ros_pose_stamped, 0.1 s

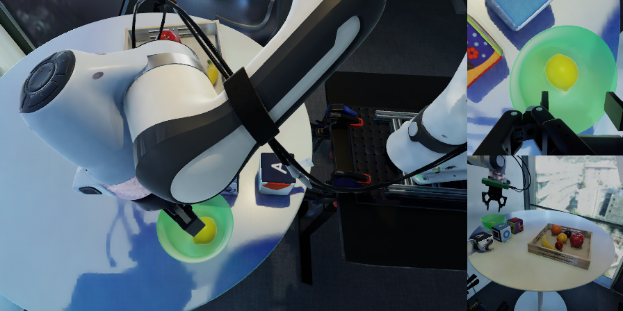R 555 262 135, -27 6 -96, -71 67 24, 63. Camera 465 406 676, 2 -45 -89, -100 -7 1
pose: {position: {x: 0.5551, y: 0.2616, z: 0.1353}, orientation: {x: 0.400, y: -0.906, z: -0.084, w: 0.109}}
gripper: {position: 0.0626}

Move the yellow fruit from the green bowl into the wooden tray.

pose: {position: {x: 0.5562, y: 0.2602, z: 0.1283}, orientation: {x: 0.427, y: -0.893, z: -0.084, w: 0.112}}
gripper: {position: 0.0631}
